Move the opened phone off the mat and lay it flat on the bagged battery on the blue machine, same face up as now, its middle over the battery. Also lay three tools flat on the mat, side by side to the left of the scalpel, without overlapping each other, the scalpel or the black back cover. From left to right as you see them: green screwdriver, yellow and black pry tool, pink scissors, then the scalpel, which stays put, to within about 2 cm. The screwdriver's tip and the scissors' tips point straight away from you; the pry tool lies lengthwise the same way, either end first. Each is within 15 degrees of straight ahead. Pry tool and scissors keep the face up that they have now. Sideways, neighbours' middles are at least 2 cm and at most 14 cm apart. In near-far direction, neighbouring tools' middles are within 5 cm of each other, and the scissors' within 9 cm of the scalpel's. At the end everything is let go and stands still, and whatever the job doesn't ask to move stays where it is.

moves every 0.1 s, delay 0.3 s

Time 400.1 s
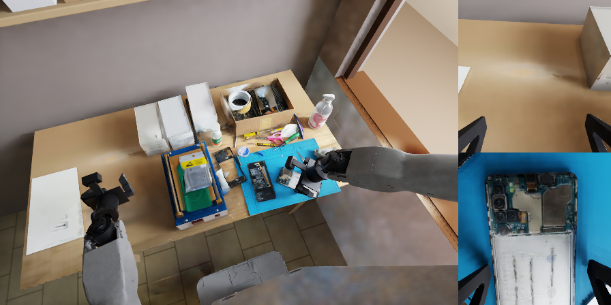C563 R565708324477597511542500591089e656596273 L398680316466544583592499539089e467649175 E482562

R500500500
hold
hold
R500500499
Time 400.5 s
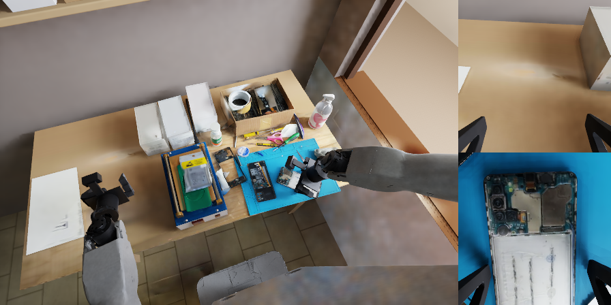C563 R565708324477597511543500590089e656596273 L398680316466544583592499539089e467649175 E482562

R500499499
R500499500500500500471
R501500500500500500471
R501499500500500500485
R501499500500500500488
R501500500500500500488
R500500500500500500488
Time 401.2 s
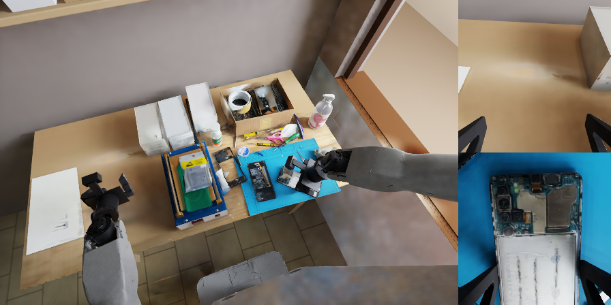C563 R565708324477597510543501590073e657596273 L398680316466544583592499539089e467649175 E482562

R500485500
R499470500
R486459498500503500490
R475454502501506500490
R464453500500506500490
R457455493498506501490e491505511
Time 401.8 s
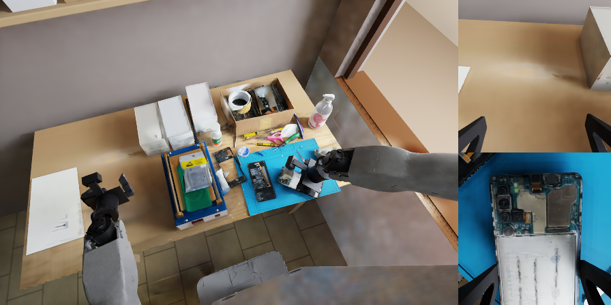C563 R565700323478597510545500589073e657594273 L398680316466544583592499539089e467649175 E482562

R455456493499507502490e488505515
R456451500501506502490
R453455501501506502490
R448457504501507502490
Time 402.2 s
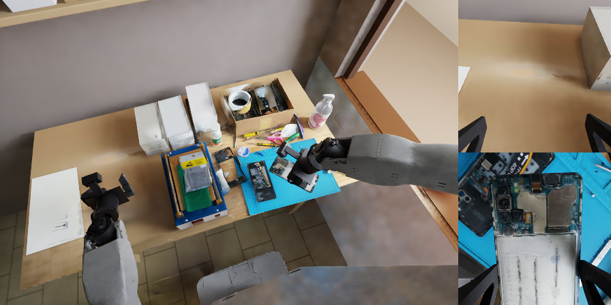C563 R553685323481597513554500584073e656594276 L398680316466544583592499539089e467649175 E482562

R448469502501506502490e468514529
R451482497500505502490
R456487497499505502490
R470491498500502502490e479503519
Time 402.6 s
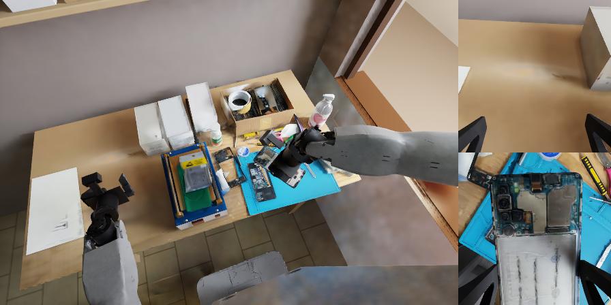C563 R536670325482597517564498577073e648597284 L398680316466544583592499539089e467649175 E482562

R471496497499502501490e479488530
R469492505501505500490
R459490509502507500490e457448570
R461489508502506501490e459451564
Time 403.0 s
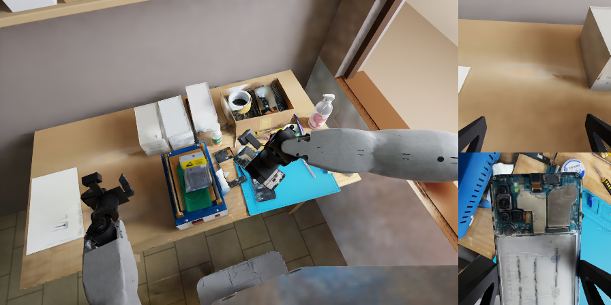C563 R521669320482597515568501574073e636602293 L398680316465544583592499539089e467649175 E482562

R453490506502507500490e446442572
R447490507502509500490e432434578
R440492507502510499490e418430581
R447491509503510498490e424435572
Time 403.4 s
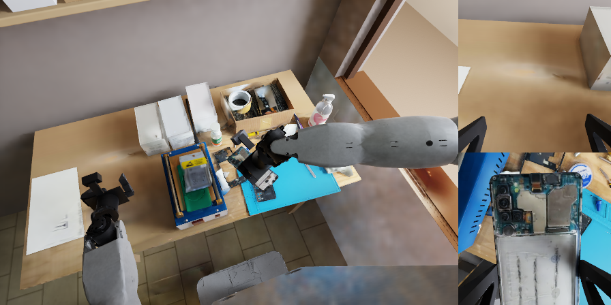C563 R515667321481597517571502571073e630596303 L398680316466544583592499539089e467649175 E482562

R441491510503511498490e414432571
R436491511504512498490e409437566
R431491512504513497490e404442556
R441491512504511497490e418451545
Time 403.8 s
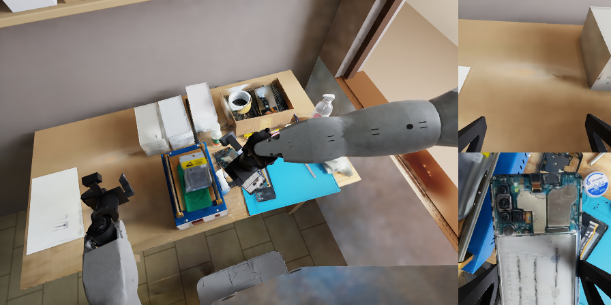C563 R505668319481597515574504567073e619588314 L398680316465544583592499539089e467648175 E482562

R440491511504510498490e419459534
R439492509504509498490e424469522 L500497500
R442494504503509498490e430478512
R456497499502506498490e447485503
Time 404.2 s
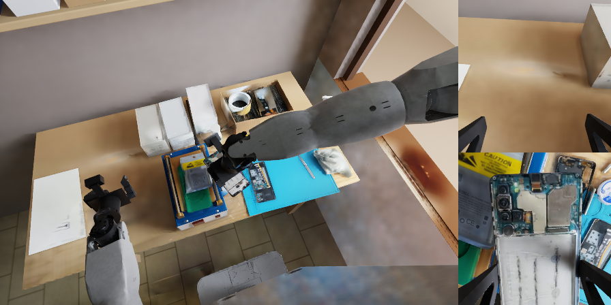C563 R492670323484597518581503558073e602581325 L399683320466544583593499538089e466647178 E482562

R464502496501506498490e455491497 L500497501
R474505491500506498490
R482505490499506498490 L500502500
R486501493499505499490 L500504499
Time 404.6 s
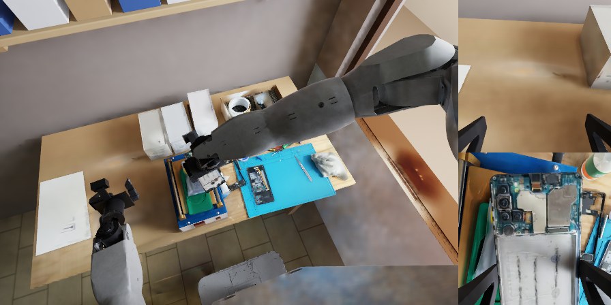C563 R470675326485596523586501551073e579581328 L395689317465544582592499539089e466646177 E482562

R489500496500503499490 L501506500
R494503499501503499490 L500507500e499491503
R498505498500504498490 L500506499e499491503
R499505496500504499490 L500500499
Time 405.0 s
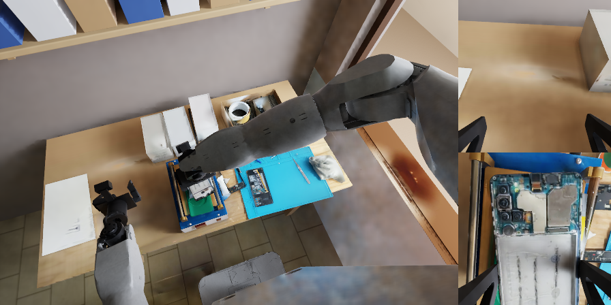C562 R471682323487597522589501545073e575585326 L400691319466544583592499538089e469644179 E482562

R498505494500503499490 L500497501
R498506495499503499490
R499505497500503499490 L499502500
R500502497
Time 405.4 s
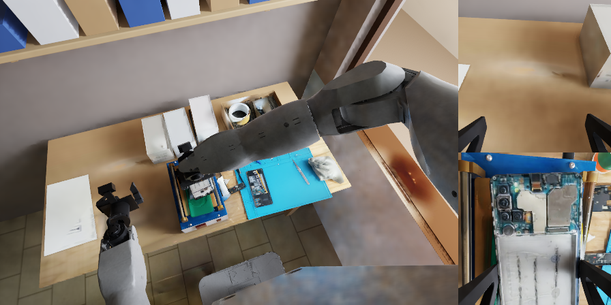C563 R466690321489596524591501541073e569591323 L396699314465545582592499540089e466648176 E482562

R500499497
R499498497
R499498498
R499498498
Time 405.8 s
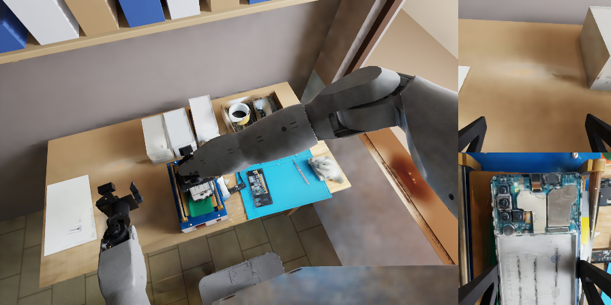C563 R466693320489597523592501538073e568593322 L396699314465544582592499540089e466648176 E482562

R499498498
R499498499
R499498499
hold
R500498500
R500498500
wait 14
R501501500
R501504501
R501506499
R501507499
R500506498
R501505498
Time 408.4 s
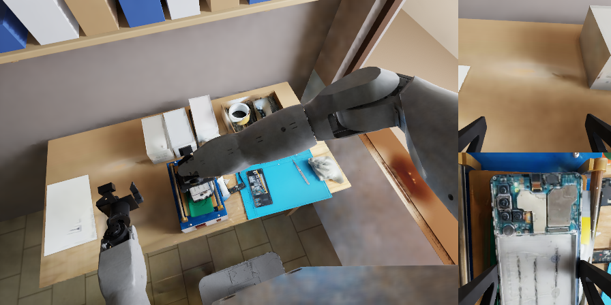C563 R466693320490597524592501538073e568593321 L396699314465545582592499540089e466648176 E482562

R500503498
R501503499
R500503500
R500503499
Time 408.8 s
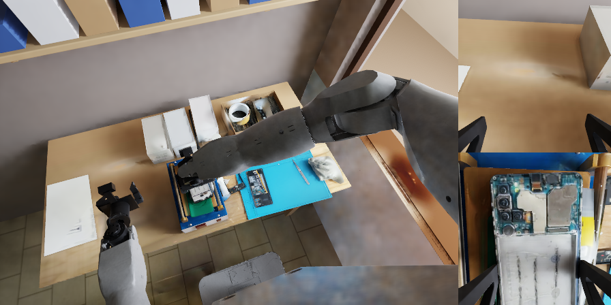C563 R466695320490597523593500538073e567595321 L396699314465545582592499540089e466648176 E482562

R501503500
R501503499
R501504499
R500503499
